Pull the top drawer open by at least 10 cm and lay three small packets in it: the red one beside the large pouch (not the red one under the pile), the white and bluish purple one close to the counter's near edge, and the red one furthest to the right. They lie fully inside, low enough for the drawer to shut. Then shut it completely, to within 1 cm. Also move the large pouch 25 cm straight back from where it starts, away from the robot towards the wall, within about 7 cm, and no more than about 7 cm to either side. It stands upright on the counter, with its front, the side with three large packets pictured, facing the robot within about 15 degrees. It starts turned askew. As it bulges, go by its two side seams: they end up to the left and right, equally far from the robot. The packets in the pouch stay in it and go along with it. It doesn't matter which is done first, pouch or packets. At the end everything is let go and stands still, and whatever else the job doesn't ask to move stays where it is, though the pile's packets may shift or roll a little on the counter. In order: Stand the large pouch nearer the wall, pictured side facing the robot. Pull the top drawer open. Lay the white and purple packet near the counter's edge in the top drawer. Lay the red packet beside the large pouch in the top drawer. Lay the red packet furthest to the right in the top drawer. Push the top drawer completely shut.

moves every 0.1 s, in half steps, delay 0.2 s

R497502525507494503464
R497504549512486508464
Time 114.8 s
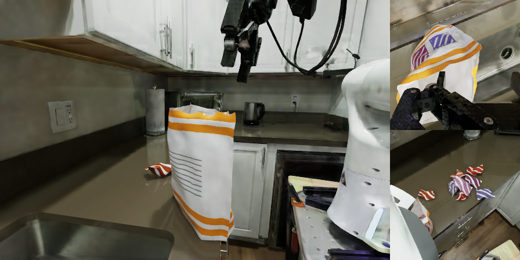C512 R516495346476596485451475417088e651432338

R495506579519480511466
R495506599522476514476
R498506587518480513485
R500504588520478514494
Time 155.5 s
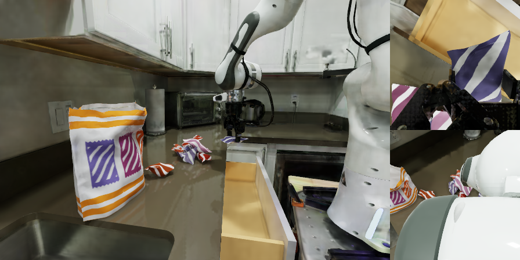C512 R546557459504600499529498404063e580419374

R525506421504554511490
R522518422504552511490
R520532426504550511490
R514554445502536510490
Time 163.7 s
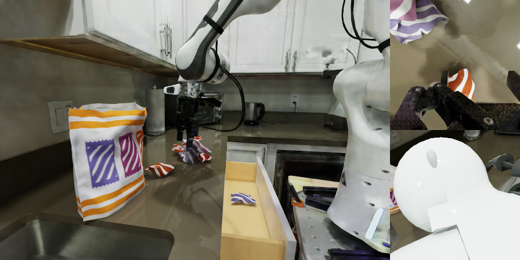C512 R487550420489599496546502411080e572419364

R432512480498486495500
R447522485499488493500
R463530490499492493500
R475534493499494493500
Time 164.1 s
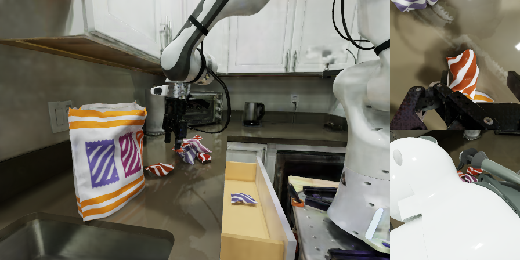C512 R476551417489599496553502415080e565422363

R483532494497496492500
R485528495498496495500
R486522496
R488520497
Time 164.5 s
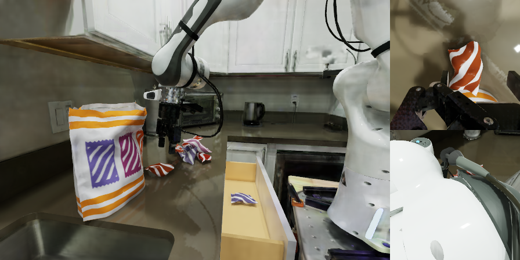C512 R473555416490599495555502416080e560425362

R489520500
R489520500
R492516503
R496512505
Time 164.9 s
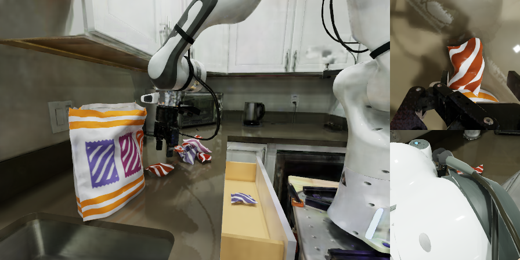C512 R471558415490599495556501417080e558426362

R498508505
R499506506
R500504504
R500504504
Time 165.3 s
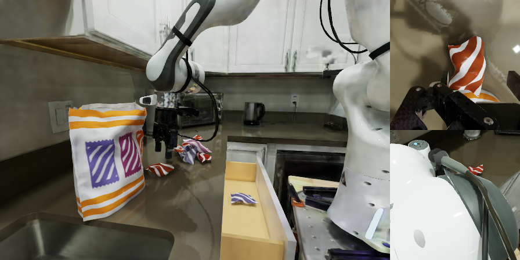C512 R471558415490599495556501417080e557427362

R501504503
R501504503
hold
hold
hold
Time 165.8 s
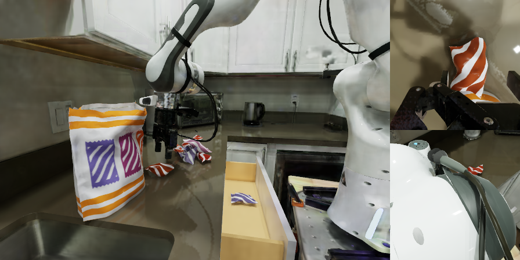C512 R470559415491599495555501417080e556428362

R502498496
hold
hold
hold
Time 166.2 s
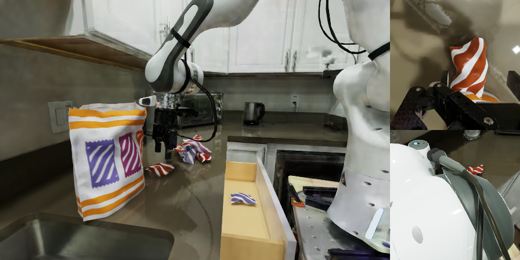C512 R470559415491599495556500417080e556428362

hold
R502502501495500506500
R503506503489500515500
R502514505484500526500
R503520508482502531500
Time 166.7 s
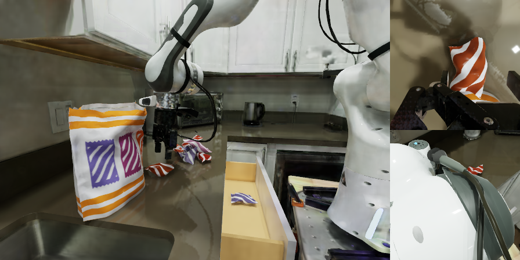C512 R470560415490599492556499417080e556428363

R501534507488502527500
R501546503494502519500
R495556496500502511500
R491564491502502505500
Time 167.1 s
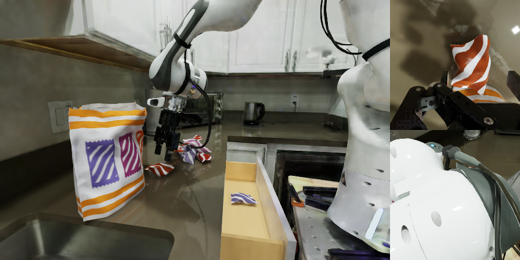C512 R469562416477596482555498417080e555429367

R488564492
R487562499505502502500
R489542506505502502500
R492526512507502503500
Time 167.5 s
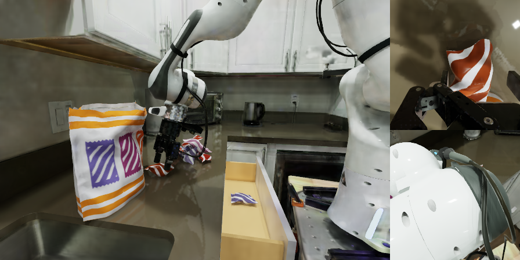C512 R468571412476595480555497417080e552432368

R493512515507502503460
R496506514505502502460
R497504512505502502460
R499506513505502502460
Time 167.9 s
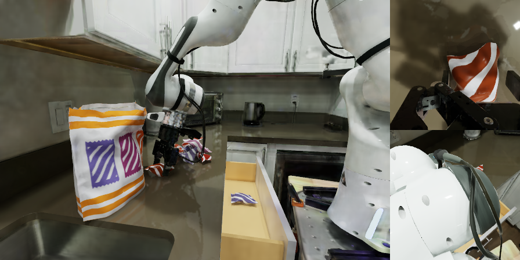C512 R467573412476595481556497417069e550434369

R500506509504502502460
R503508508504502502460
R511484509502500501460
R518458513503500499460
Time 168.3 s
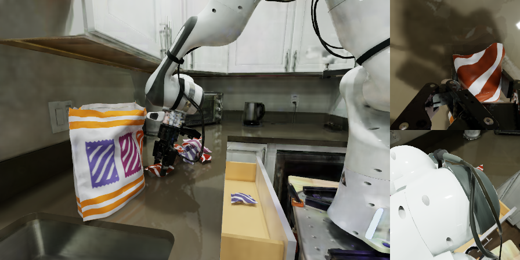C512 R467573414474595482555499416057e550434369

R530424516
R538390517
R544370509
R550362496495500498490
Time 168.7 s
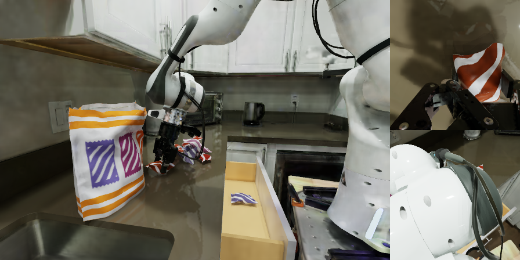C512 R467569418474595486555503417057e553431369

R548396482493502497490
R540434474493502497490
R534468469494502495490
R529488469494500493490
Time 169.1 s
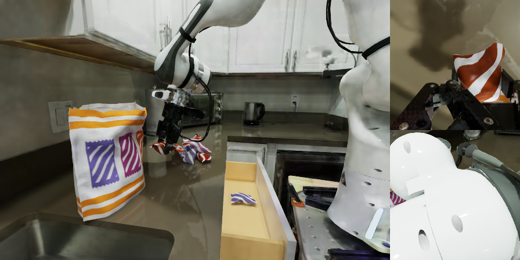C512 R470553422471595486555504416057e561426368

R526492472495500491490
R523490478494500493490
R517486481495500496490
R512486488
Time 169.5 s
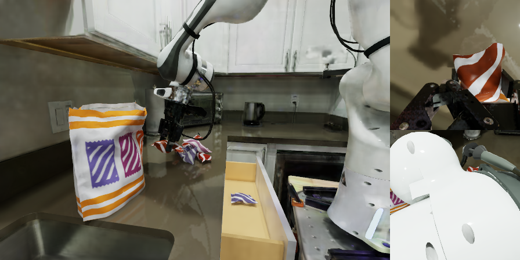C512 R472553419474595484555502417057e563424367

R510488493
R503494497
hold
hold
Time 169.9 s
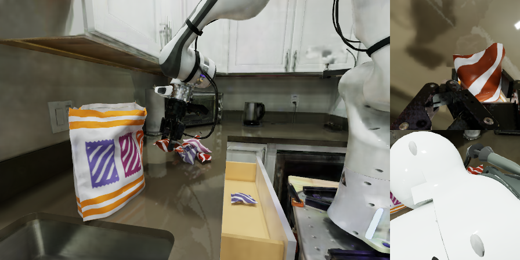C512 R474551418474595483555500416057e565423367

R497504503
R497504503
R497504503
R497504503
R497504503
R497504503
R497504503
R497504503
R528502502502510495490
R556500501503518493490
R566498499504520491490
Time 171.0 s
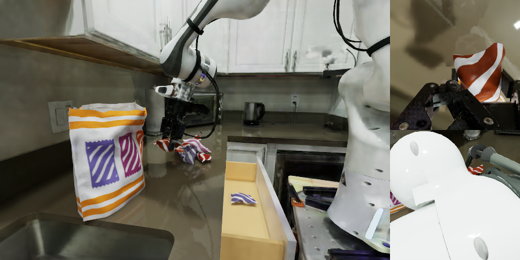C512 R474551418475595483554499416057e566422367

R583492496503524493490
R594484492503526493490
R602482489505528494490
R583480487503524497490
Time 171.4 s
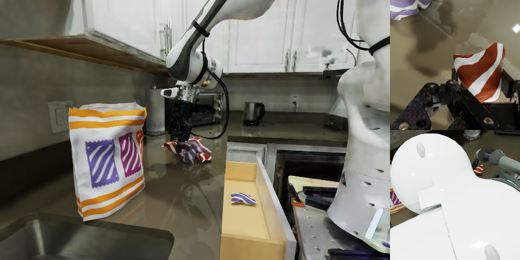C512 R484553419480597487545497411057e570421366

R584480483503524497490
R586482484503526497490
R596484486504528495490
R577484484503522497490
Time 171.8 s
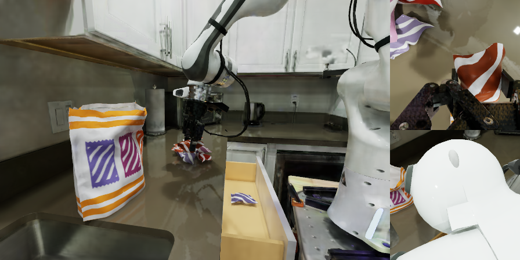C512 R497552419485598491534496406057e579417366

R581482486503524499490
R585482488503526497490
R596482491504528495490
R578482492503524499490
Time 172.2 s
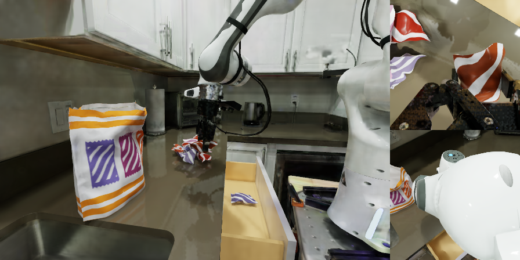C512 R509552418490599494522496403057e589415365

R579482490503524499490
R585482488503526499490
R595484488504528495490
R576482486503522497490
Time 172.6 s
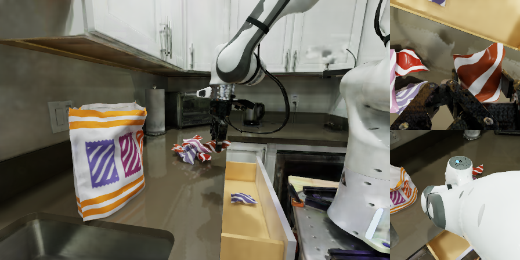C512 R521552418493600497509497400057e598414364

R577494484502522496490
R579506485502522496490
R590520486502526495490
R569516487502520495490
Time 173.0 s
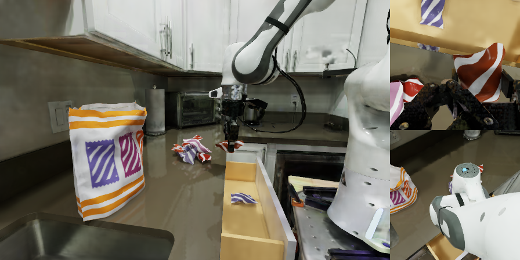C512 R533553418497600499498499400057e606414362

R549534489503514499490
R529554493504510502490
R525576498504510502490
R522568501503508499490
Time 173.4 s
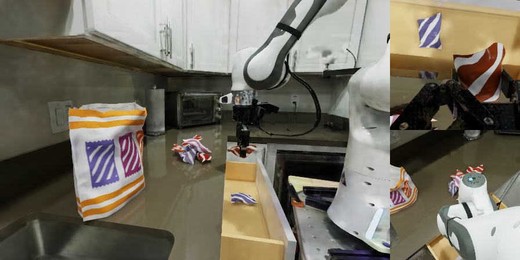C512 R542558416500600499489499401057e606414361

R514578504503506499490
R504584506
R498594505
R499580506
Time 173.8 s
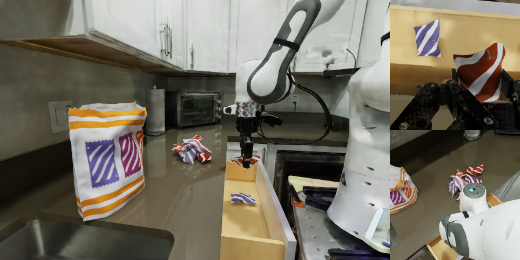C512 R545568415501600500486500401057e596414365

R501586512
R498588514
R494598517
R498584519
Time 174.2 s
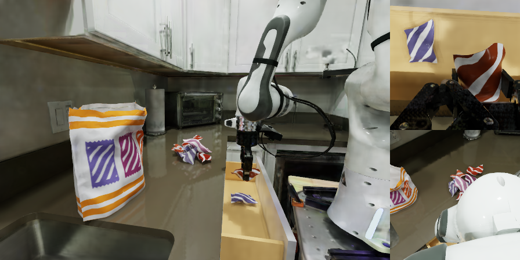C512 R545580414499600499484499401057e580418370

R502590521
R501594522
R500594520
R501584518
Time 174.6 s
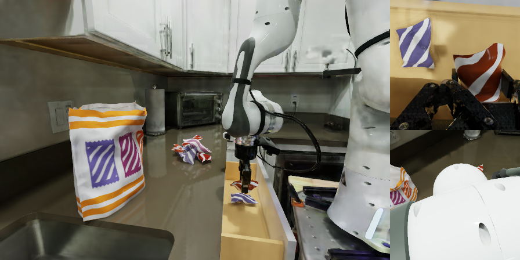C512 R545592414501600500486500401057e566426379

R500576515
R498566514
R496554514
R496546514
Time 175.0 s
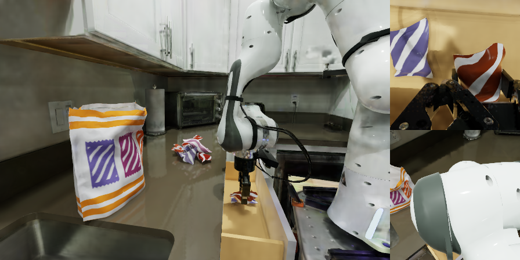C512 R545603415501600499486499401057e561435392

R496536514
R496530514
R497526512
R497522512
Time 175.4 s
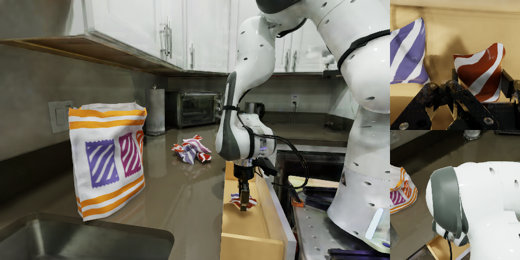C512 R545609415501600499485499401057e559441398

R497522512
R497520512
R497514512
R500508511
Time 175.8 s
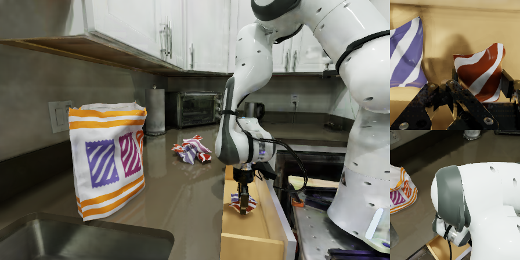C512 R545612415501600499485499401057e558444401

R500504511
R500500511
R497500512
R497498512
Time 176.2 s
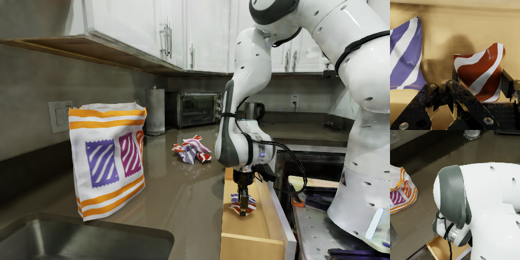C512 R545613415501600499485499401057e558446403

R499500508
R502500505
hold
hold
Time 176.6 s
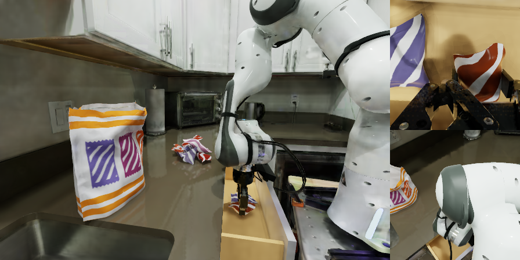C512 R545613416500600500486500401057e559446403

hold
hold
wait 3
R500500500500500500517
R500498500500500500517
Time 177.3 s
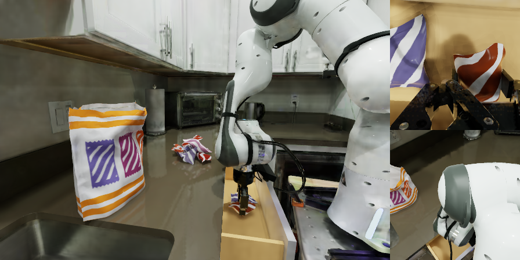C512 R545613416500600500486500401057e559446404

R500498500500500500517
R500498500500500500512
R500464500
R500430500
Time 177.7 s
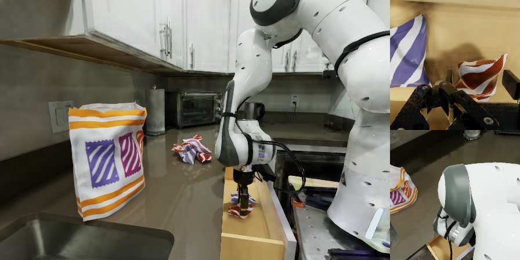C512 R545613416500600500486500401074e559445403

R503384499
R506346492
R506318483
R501352470
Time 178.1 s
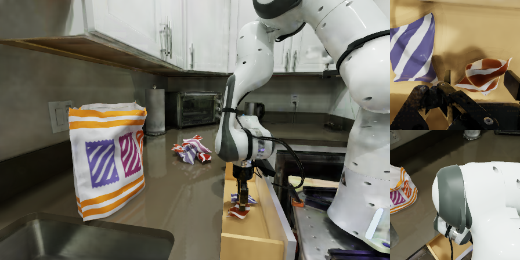C512 R545605420501600501488502401074e561438395

R498352455494502504500e630386352
R508352453492498503500
R514340460493494501500e754412419
R509324465492490503500e788430426
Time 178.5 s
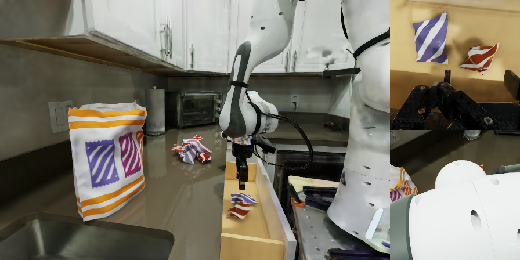C512 R544586421502600504490504401074e571423375

R508352462492492503500e753450441
R507338470493490506500e759470432
R486350502495486506506
R465368533495482506506
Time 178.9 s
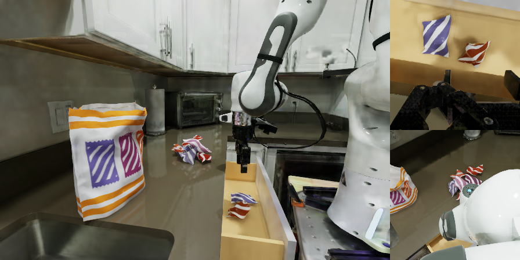C512 R544568421503600503497503400074e593415367

R456410559497482503505
R452450573496482498500
R449480574495484496500
R459498552494490493500
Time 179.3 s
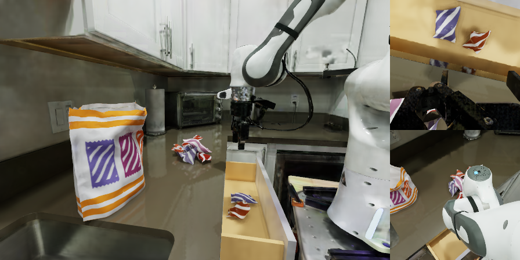C512 R538551428498600503506503400080e608414364

R458506558494490493500
R454508563494490493500
R449506574494488493500
R458506560494490493500
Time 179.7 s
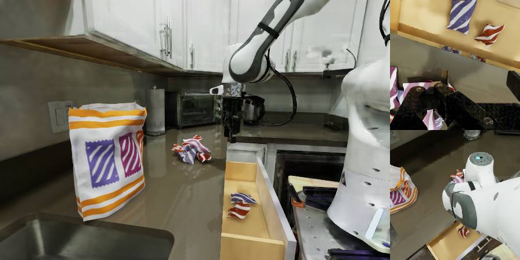C512 R532550437497600503511503401080e599414367

R454506563494490493500
R451506566494490493500
R445504574495488496500
R456504559495490496500
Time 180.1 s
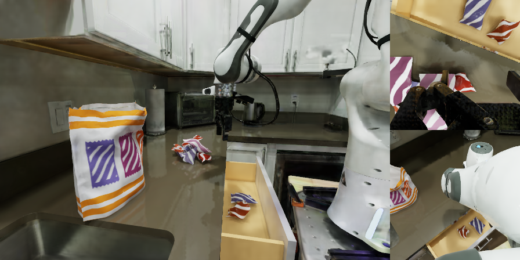C512 R526550447498600502517502401080e586416370

R455506561495490496500
R453506566495490496500
R447504575495490496500
R456504559495492498500
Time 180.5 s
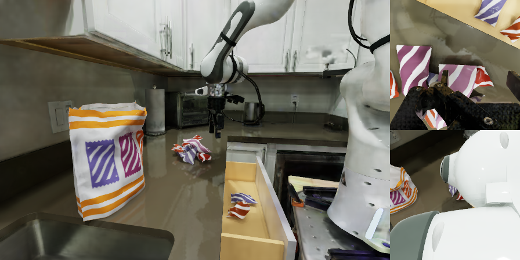C512 R520550457499600503522503403080e575420372

R452506562493492497500
R449508565493490497500
R440506574492488499500
R450506558494492499500
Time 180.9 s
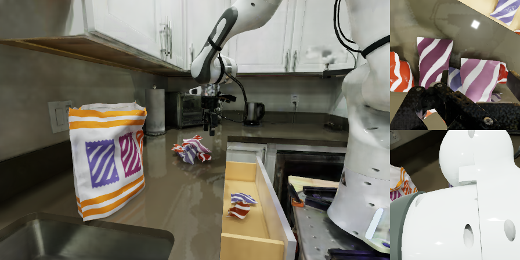C512 R514550467500600503527503404080e566425376

R446508561494490499500
R443508562494490499500
R437506572493488501500
R448506558493492501500
